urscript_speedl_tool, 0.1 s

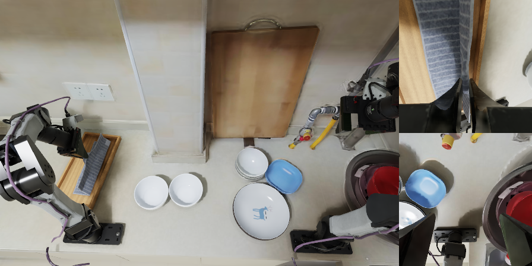R 483 566 410, 3 89 46, 100 -1 -5, 87. L -450 774 434, 39 89 24, 92 -38 -8, 9. Camera 876, 0 82 57, 100 0 0

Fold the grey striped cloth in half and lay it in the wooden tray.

speedl(in_tool([0.000, 0.000, 0.000, 0.00, 0.00, 0.00]), a=5) # right
rq_move(0) # right
speedl(in_tool([0.008, -0.125, 0.007, -0.28, -0.01, -0.07]), a=5) # left
rq_move(255) # left
